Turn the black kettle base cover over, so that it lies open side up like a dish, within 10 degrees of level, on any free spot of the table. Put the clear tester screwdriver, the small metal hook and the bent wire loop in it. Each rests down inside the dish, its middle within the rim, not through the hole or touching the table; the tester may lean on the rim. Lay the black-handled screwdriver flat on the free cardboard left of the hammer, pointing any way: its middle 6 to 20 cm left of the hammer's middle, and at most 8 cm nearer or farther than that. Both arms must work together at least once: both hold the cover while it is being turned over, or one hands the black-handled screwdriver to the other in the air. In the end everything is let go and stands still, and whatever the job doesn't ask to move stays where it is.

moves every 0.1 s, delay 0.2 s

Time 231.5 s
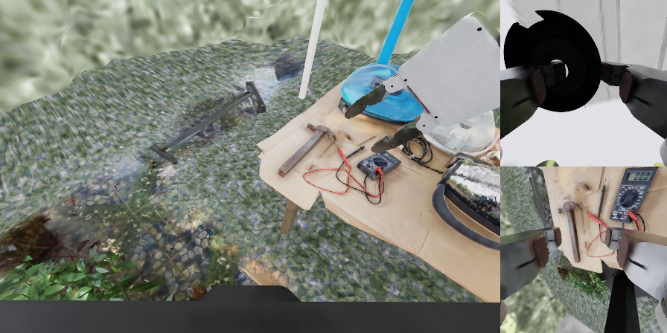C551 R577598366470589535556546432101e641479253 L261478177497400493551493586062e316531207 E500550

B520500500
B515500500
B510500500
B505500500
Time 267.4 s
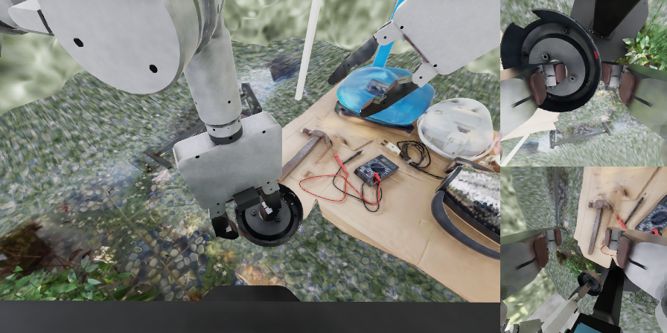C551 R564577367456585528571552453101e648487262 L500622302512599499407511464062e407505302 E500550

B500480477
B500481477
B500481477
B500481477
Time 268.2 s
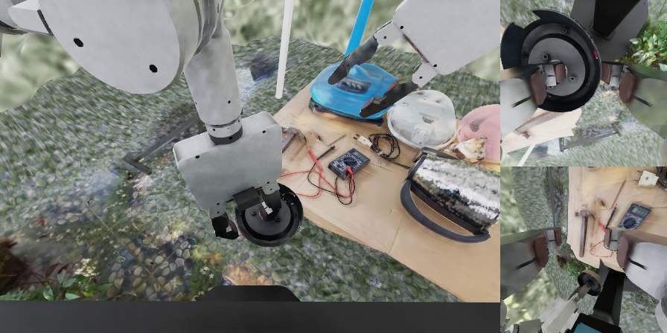C550 R569573368457585528571552453101e653483263 L505618304512599499407511464062e412501304 E500550

B501481477
B500480477
B500480477
B500480477
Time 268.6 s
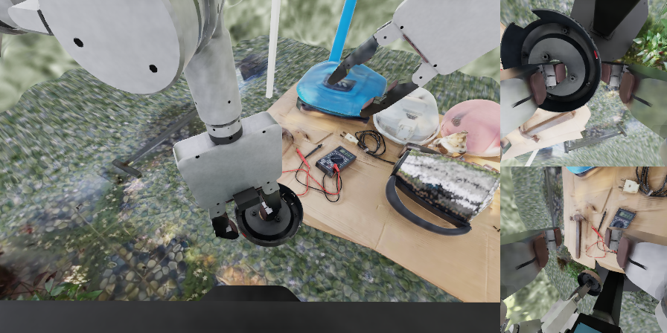C550 R563574369456585528572552453101e648485264 L500620304512599499407511464062e407503303 E500550

B500481477
B500481477
B500481477
B500481477
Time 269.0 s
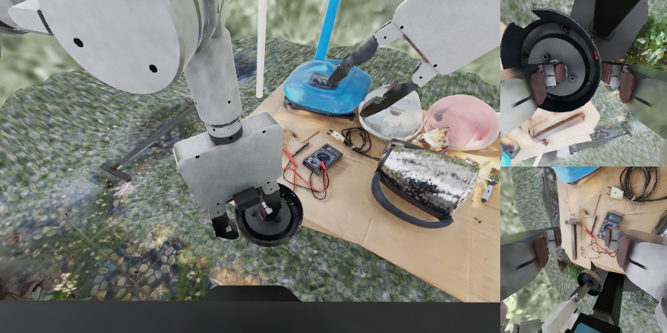C550 R565573367456585528571552453101e649484261 L501619302512599499407511464062e408502302 E500550

B500481477
B500481476
B501481476
B501480477
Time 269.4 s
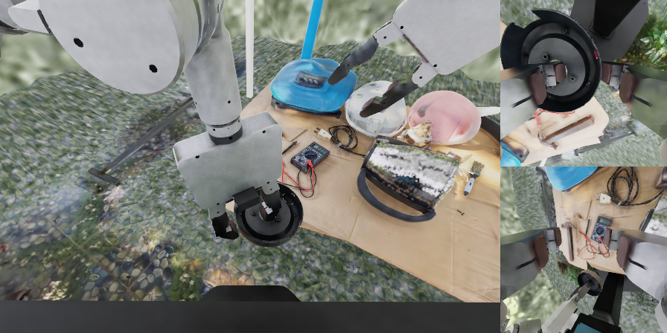C549 R564573371456585528572552453101e648484266 L500619307512599499407511464062e407502306 E500550

B501480477
B500480477
B500481477
B500481477
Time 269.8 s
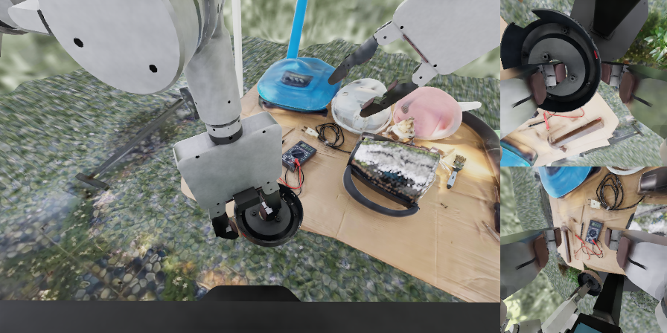C550 R565575371456585528572552454101e650486267 L502621306512599499408511463062e409504305 E500550

B500481477
B501481477
B501481477
B501481477
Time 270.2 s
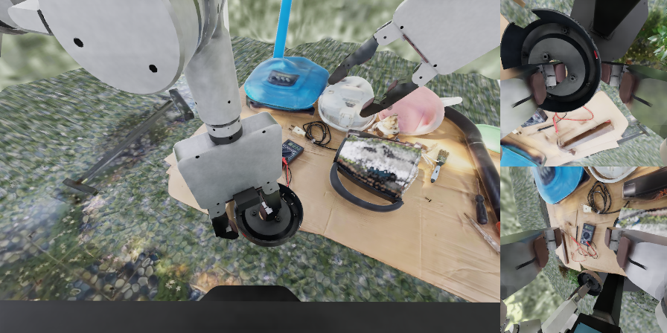C550 R564575372456585527572552454101e650486269 L501621307512599499408511462062e408504305 E500550

B500481477
B500480477
B500480477
B500480476
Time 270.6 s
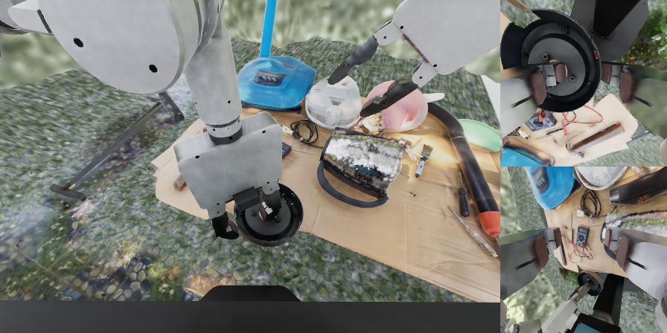C550 R564569369457585529571552453101e648480263 L500614305512599499407511465062e407498305 E500550

B501481476
B501481477
B501481477
B500481477
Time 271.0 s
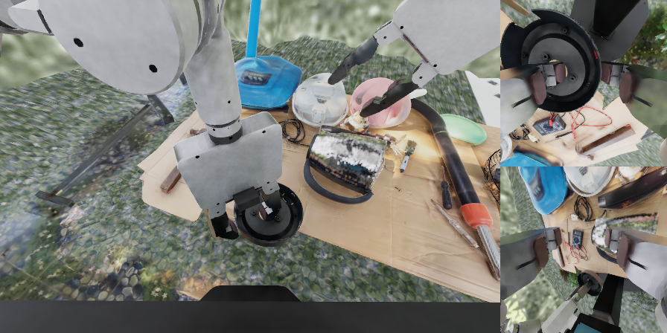C550 R566575371456585528572552453101e652486267 L503620307512599499408511463062e410504305 E500550

B500481477
B500481477
B501481477
B501481477
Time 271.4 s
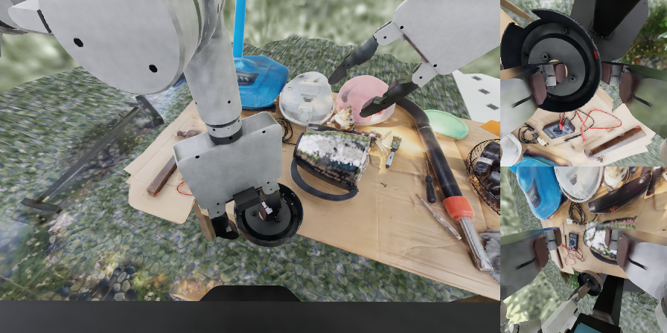C550 R565577368456585528571552453101e650487263 L502622304512599499407511464062e409505303 E500550

B501481477
B501481477
B500481477
B500481477
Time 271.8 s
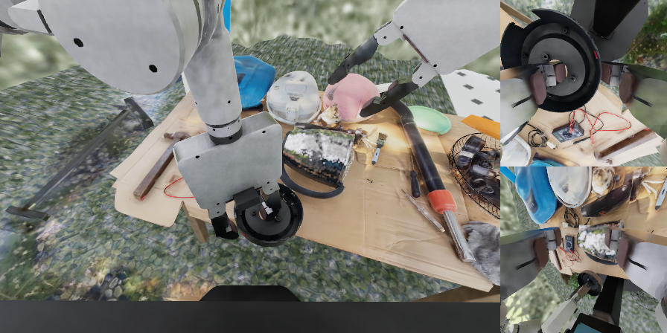C550 R568579371457585529571552452101e651489265 L503624307512599499407511465062e410507307 E500550

B500480477
B501480477
B501480477
B501481476
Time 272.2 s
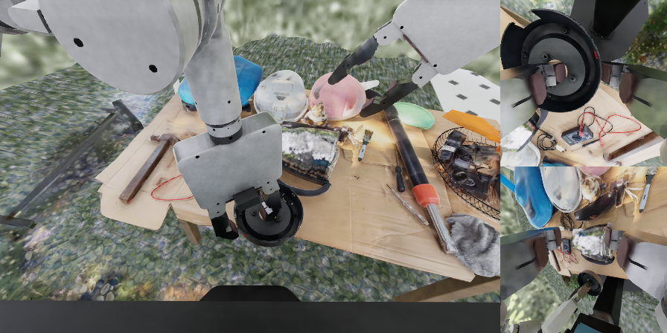C550 R561574369457585528571552453101e645485264 L497619305512599499407511464062e404503305 E500550

B501481477
B500481477
B500481477
B500481477
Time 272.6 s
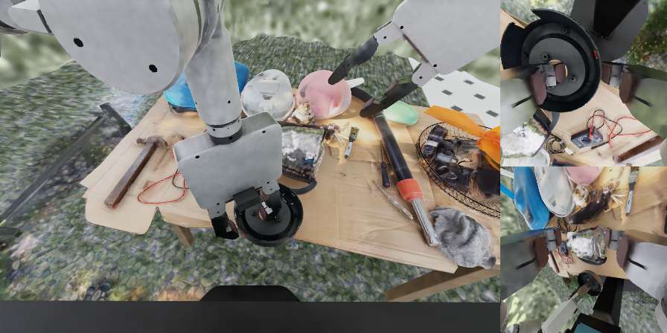C550 R562573371456585528571552453101e647484266 L499619307512599499407511464062e406502307 E500550

B501481477
B501481476
B501481477
B501481477
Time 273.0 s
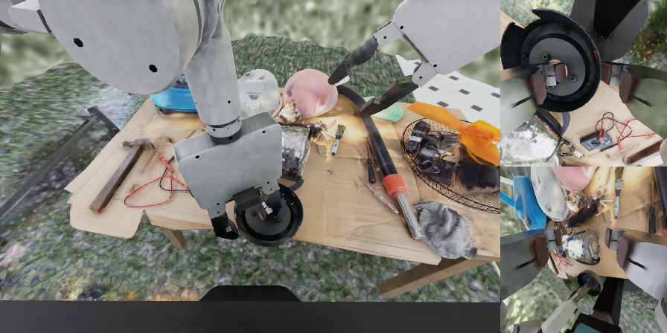C550 R569575368456585528572552454101e654486264 L506621303512599499408511463062e413504302 E500550

B501481477
B501481477
B501481477
B501481476
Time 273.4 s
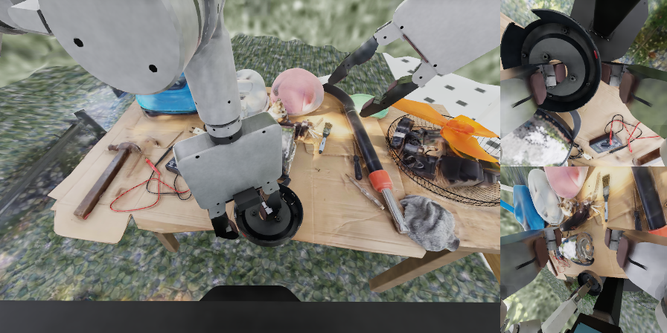C550 R565573370456585528571552453101e649484264 L501619305512599499407511464062e408502305 E500550

B501481477
B500481477
B500481477
B500481477
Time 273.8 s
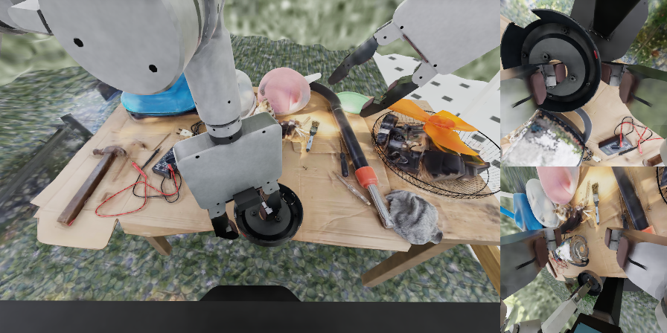C550 R566574371457585528571552453101e650484266 L502619307512599499407511464062e409502307 E500550

B501481477
B501481477
B501481477
B501481477
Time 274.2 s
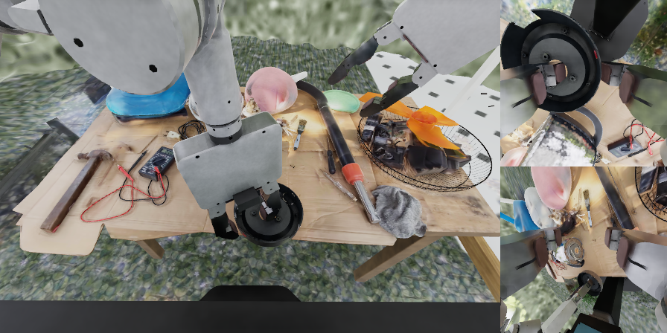C550 R563570372456585528572552453101e648481267 L500616307512599499407511464062e407499306 E500550

B501481477
B501481476
B501481476
B501481476
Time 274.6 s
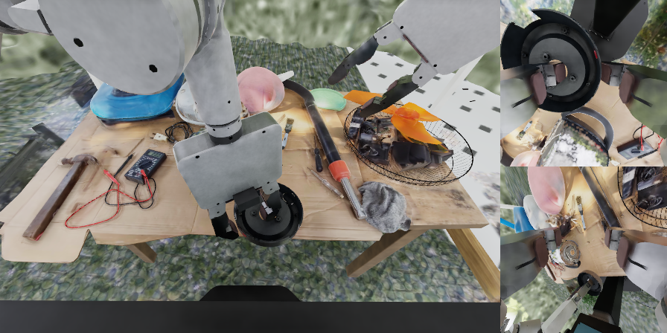C550 R567575367456585528572552454101e652485262 L504620302512599499408511463062e411503301 E500550

B501481477
B501481477
B501481477
B501481477
